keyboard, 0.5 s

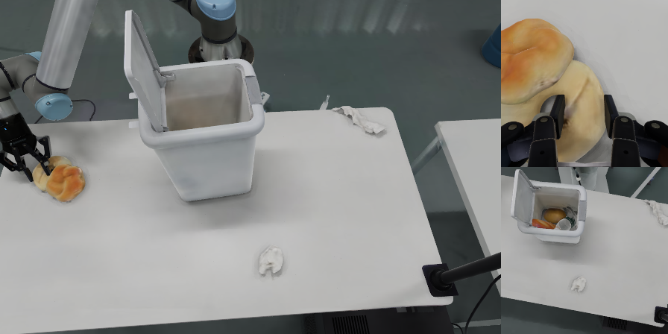R -591 838 422, 27 77 -58, -90 0 -43, 40. Camera 864, 1 88 47, 100 -1 0

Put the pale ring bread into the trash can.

> a27 r2 w12 x39
